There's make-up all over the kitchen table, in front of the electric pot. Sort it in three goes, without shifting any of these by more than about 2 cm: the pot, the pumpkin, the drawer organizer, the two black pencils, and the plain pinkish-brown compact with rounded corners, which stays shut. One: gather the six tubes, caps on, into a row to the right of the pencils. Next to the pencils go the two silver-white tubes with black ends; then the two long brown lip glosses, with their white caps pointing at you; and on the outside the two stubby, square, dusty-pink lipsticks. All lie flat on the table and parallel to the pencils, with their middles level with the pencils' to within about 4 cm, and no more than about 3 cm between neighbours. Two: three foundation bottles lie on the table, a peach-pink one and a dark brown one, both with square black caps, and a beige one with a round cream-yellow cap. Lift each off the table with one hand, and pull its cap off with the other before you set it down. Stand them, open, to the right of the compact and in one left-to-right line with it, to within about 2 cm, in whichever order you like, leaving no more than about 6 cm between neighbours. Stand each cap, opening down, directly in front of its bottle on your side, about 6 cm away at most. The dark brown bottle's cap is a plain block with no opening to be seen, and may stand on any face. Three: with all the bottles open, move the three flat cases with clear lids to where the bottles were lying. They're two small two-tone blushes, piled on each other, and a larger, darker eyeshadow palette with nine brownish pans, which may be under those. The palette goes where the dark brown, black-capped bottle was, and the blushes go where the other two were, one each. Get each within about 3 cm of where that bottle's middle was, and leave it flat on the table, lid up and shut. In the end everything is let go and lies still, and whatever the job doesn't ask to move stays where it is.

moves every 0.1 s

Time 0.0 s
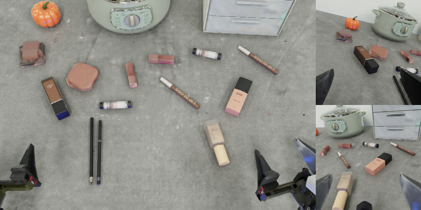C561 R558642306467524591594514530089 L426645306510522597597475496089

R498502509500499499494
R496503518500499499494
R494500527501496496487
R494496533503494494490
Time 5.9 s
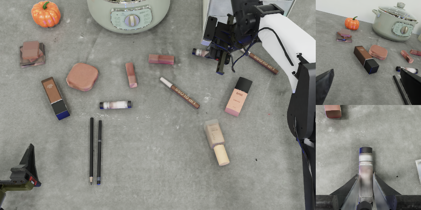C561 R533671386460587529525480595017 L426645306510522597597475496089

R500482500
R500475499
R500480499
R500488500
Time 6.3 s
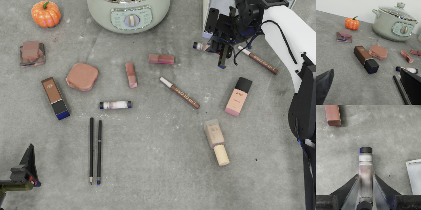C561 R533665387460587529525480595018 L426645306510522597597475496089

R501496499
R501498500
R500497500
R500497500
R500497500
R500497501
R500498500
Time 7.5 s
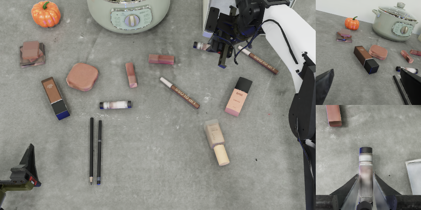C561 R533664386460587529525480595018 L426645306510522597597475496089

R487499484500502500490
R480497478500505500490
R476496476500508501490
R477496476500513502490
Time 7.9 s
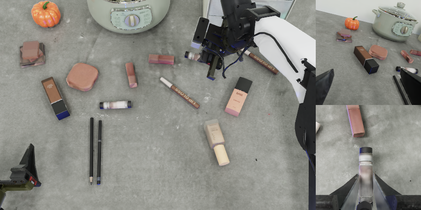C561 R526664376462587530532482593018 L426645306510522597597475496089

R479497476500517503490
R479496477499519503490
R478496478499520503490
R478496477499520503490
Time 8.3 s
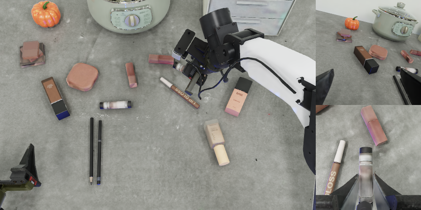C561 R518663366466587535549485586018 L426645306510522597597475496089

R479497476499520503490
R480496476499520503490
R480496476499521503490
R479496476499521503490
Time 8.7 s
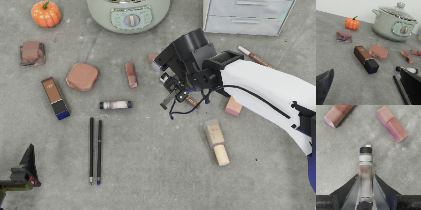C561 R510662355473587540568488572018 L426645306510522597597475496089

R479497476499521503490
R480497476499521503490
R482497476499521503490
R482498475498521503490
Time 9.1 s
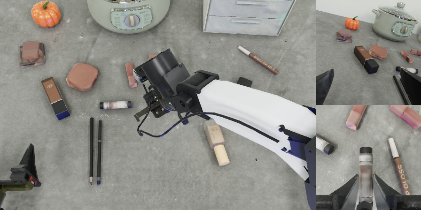C561 R499661343480588544585494552018 L426645306510522597597475496089

R482498474498521502490
R482498474499521502490
R482499474499521502490
R483502474498521501490
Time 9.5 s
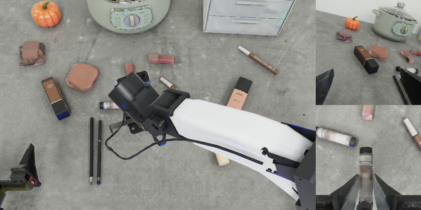C561 R490660332487588545595498530018 L426645306510522597597475496089

R484503474498521501490
R484505474499518500490
R485507476500514500490
R493506486501509499490
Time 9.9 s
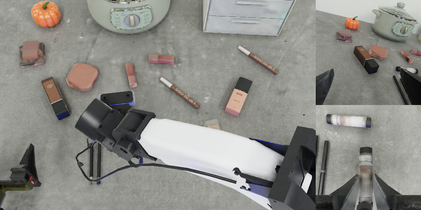C561 R482662321493589544599501513018 L426645306510522597597475496089

R496508492501506499490
R497511494502504498490
R496512493502503498490
R496509495502502498490
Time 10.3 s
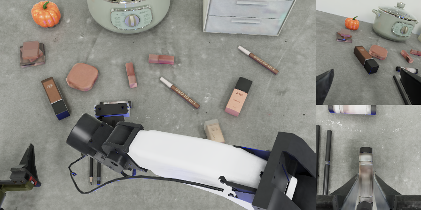C561 R480665317495590544600501509018 L426645306510522597597475496089

R500509500502502498490
R502509503502501498490
R503509504
R503509503502500498490
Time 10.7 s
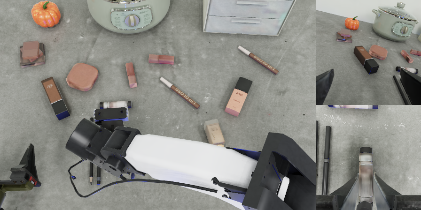C561 R479668316495590544600501508018 L426645306510522597597475496089

R503506503502501498490
R503506503
R503508504502500498490
R503507504502500498490
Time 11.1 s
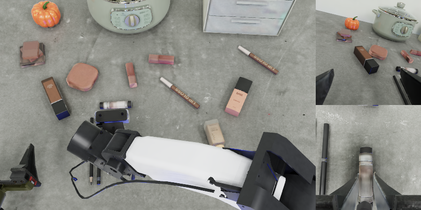C561 R479670316495590544600502508018 L426645306510522597597475496089

R503504503502500498514
R503501503502500498509
R503501503502500498505
R504501503502501498500
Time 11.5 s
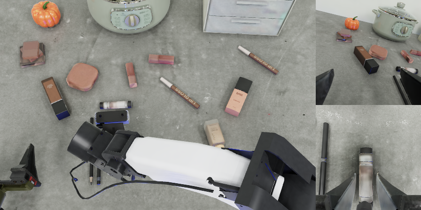C561 R479671316495590544600502508026 L426645306510522597597475496089

R504501503502501498500
R503501502
R502501501
hold
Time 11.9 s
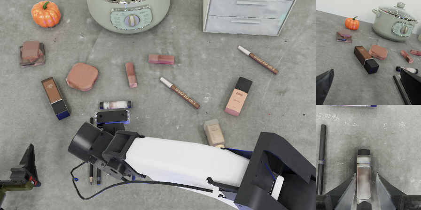C561 R480671317496589546600500507026 L426645306510522597597475496089

hold
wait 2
R500494500
R500488500
R502478505500499500500 L507501507499500500495
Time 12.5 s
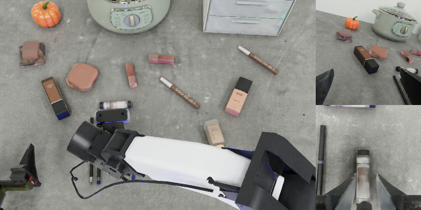C561 R480670317497589546600499507026 L426645306510522597597475496089

R505470510501498500500 L513503514499500500495
R510475520502493501500 L517501520498498501489
R514484526502487501500 L519499524497497501491
R513492528502482501505 L521496527495496501488
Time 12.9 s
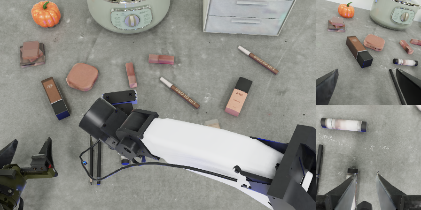C561 R485662325493588547599499516027 L434649313511534594597478497075

R509493527504478502505 L522493528493496500492
R507493526505476503505 L522497527490496501488
R506492526505475504500 L522502526488496501491
R506492527505475504500 L522505524486496502488
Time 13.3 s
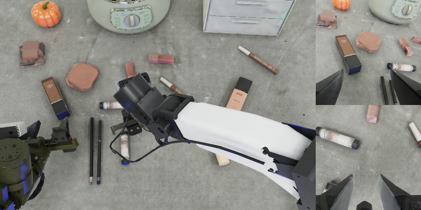C561 R491662336479586547591500541032 L444649324507547588598480503060

R506493526505475503500 L522507523485497502492
R505494525505475503505 L522507523485497503488
R505494524505475503505 L522509522485497503491
R506494525506475504505 L522509522484497503493
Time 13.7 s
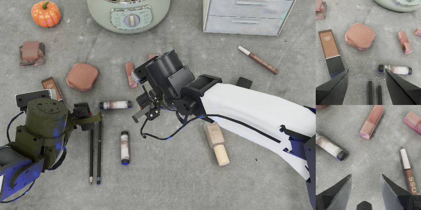C561 R496661345467584543579499562036 L452650333504561579598483509047

R506496524506475504500 L522509521484497503500
R505495525506475504500 L522509521484497503500
R505495524505475503500 L522511520484497504500
R506496523505475503500 L522511520483497503500
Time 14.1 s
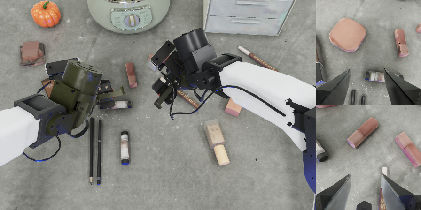C561 R501661357452580536556497583039 L462653344498577564598489515044

R507497521504475503500 L523511519483498503500
R507498521504475503500 L522512518483498503500
R507498520504474503500 L522513517483498504500
R507499520504475504500 L521514517484498504500
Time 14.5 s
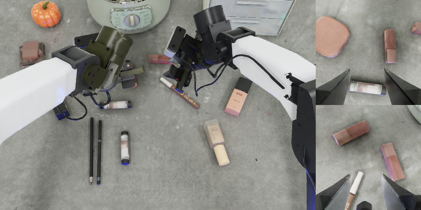C561 R506661368442578525531493595039 L471655354495587548598495519044

R507499518504478504500 L518513514486498504500
R503499510502483503500 L512511508489499503500
R501499508501488503500 L509510506492499502500
R499499508500491503500 L508510507495499502500
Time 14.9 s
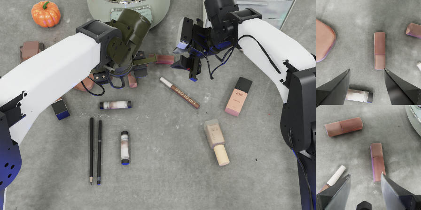C561 R509662374438576518516490598039 L476657359493592539598499521044

R500500508500493503500 L508510507496499502500
R501500506500495503500 L507509505496500502500
R499499505500495503500 L505508503497500501500
R497497502499496504500 L503507501
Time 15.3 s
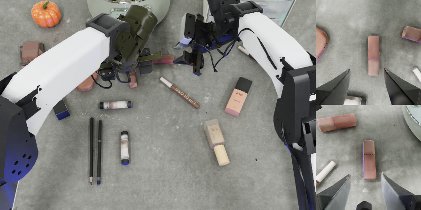C561 R510663378437576516511489599039 L479659362492593537598500521044

R496499500499497504500 L503508502
R496500501499497503500 L503509503
R495500503499497503500 L503511503
R495500502499498503500 L503510503
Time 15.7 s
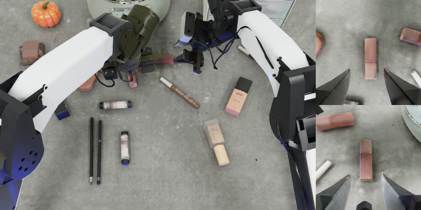C561 R510664380437576514510490599039 L480661364492593536598500521044

R496500500499498503500 L501507501
R496498498499498503500 L500506499
R496497497499498503500 L500505499
R496497498499498503500 L500505499
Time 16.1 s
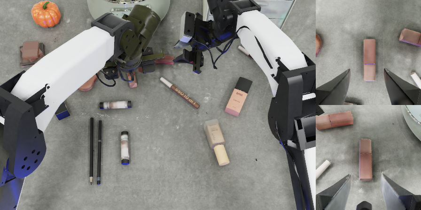C561 R510664380437576514509490599039 L481661365492593536598500521044

R496497498500498504500 L500505499
R496498498500499504500 L500505498
R497497499 L500504498
R498494501 L500502499
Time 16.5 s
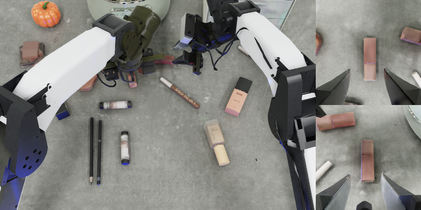C561 R510665380435575513509491599039 L481662364492593535598501521044

R498495500
R499497500
hold
hold
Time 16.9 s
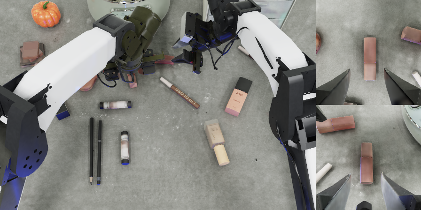C561 R509664380434574513509490599039 L481663364492593535598501521044

hold
hold
hold
L501505504
L503510509
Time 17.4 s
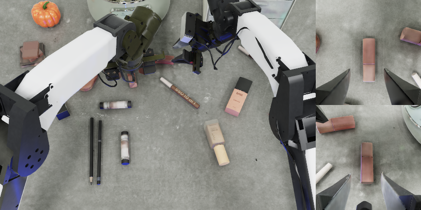C561 R509664380434574513509490599039 L481664365492593535598501521044

L501516510
L498520510500501501500
L497516510
L498513508
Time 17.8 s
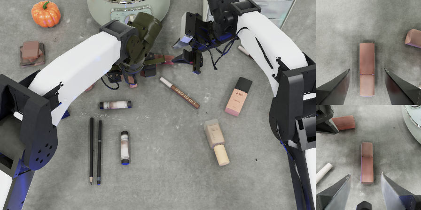C561 R509664380434574513509490599039 L481670367491594534598502521044

L499508507
L499506506
L499503504500500499460
L499500503500500499460
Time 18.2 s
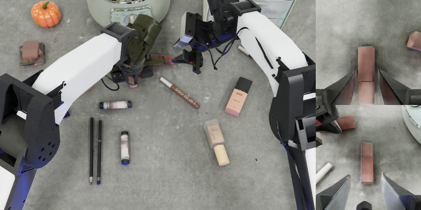C561 R509664380434574513509490599039 L481673369491593535598502521025

L499500502500501499471
L499500501500501500481
L499500501500501500481
L499501500500500500481
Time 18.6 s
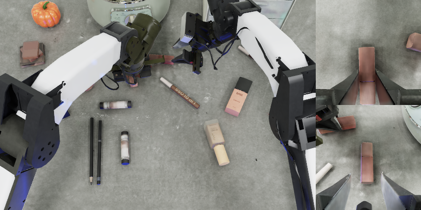C561 R509664380434574513509490599039 L481673369491593535598502520020

L499496500
L500491500
L500482500
L500474501
L499482499
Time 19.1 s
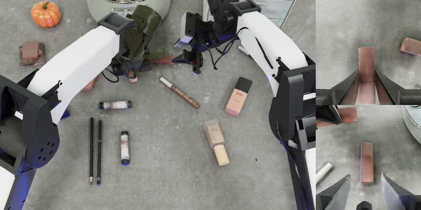C561 R509664380434574513509490599039 L481667370491593535598501520020

L499493498
L499498498
L500497500
L500497500
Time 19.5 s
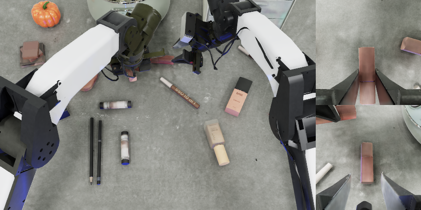C561 R509664380434574513509490599039 L481666369491593535598502520020

L500497500
hold
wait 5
L503499491
L507498483
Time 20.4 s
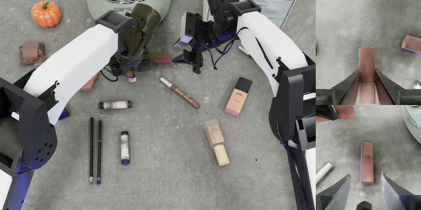C561 R509664380434574513509490599039 L481665368491594534598502521020

L512498474501502500490
L514500470
L513499469501502500490
L513499470501502500490
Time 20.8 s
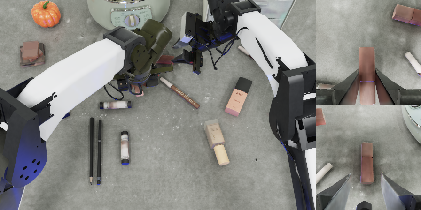C561 R509664380434574513509490599039 L486664356493594535598501518020

L512499469501503501490
L512499469501503501490
L512499469
L512499469501502501490
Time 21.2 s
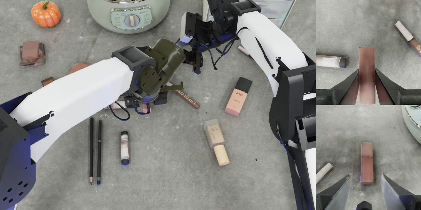C561 R509664380434574513509490599039 L491663345494593535599501514020

L511500468
L511501468501502501490
L511502469501502501490
L511503469501503501490
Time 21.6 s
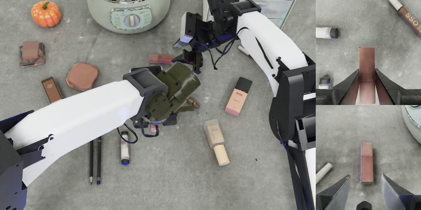C561 R509664380434574513509490599039 L497662331495593535600501510020

L510505469
L509506472
L506505482501500500490
L503509488
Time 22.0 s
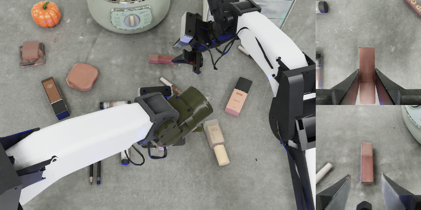C561 R509664380434574513509490599039 L501664322496593535600501508020

L501513492
L501514491
L501511494
L500511497
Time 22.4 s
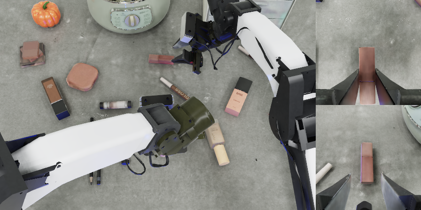C561 R509664380434574513509490599039 L502667319497593536600500508020

L498512499
L497512499
L497511499
L498510500
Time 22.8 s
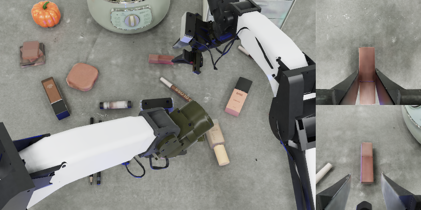C561 R509664380434574513509490599039 L502670319497593536600500508020

L498510500
L497508499500501502514
L497506499500501502508
L497505499500501502505
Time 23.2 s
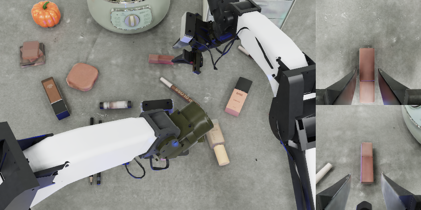C561 R509664380434574513509490599039 L502671319497593536600499508028

L497505499
L497505499
L496505499
L497503499
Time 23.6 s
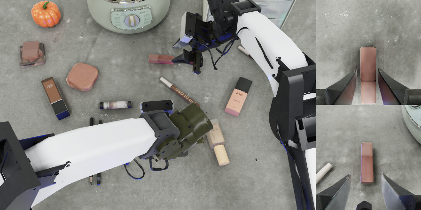C561 R509664380434574513509490599039 L502672318497593536600501508028

L499502500
hold
hold
hold
